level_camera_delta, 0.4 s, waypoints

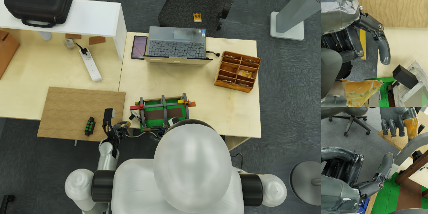R -41 1199 281, -98 -15 12, 1 61 79, 57, tips 24 99 131, 18 161 138, 2 107 74, -19 110 78, -39 109 74. L -170 1250 349, 84 27 48, 43 -86 -27, 27, tips 55 -112 114, 58 -146 129, 28 -105 67, 7 -114 72, -12 -119 68. Camera 1323, 0 94 33, 100 0 0

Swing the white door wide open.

R500500500500500500503i500500500 L499502503475495456506t500500500i500501500
